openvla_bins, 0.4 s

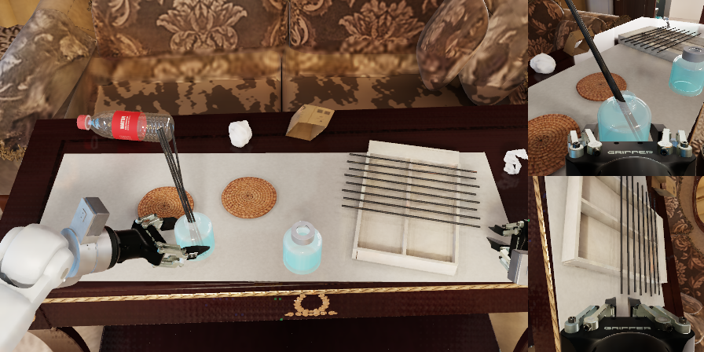R 394 100 1033, -13 -14 98, 12 -98 -12, 16. L -123 108 1078, 72 -3 70, 58 58 -57, 68. Camera 886, -2 -69 -72

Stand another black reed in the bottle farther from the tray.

125 126 137 128 128 128 40 128 128 128 128 128 128 143
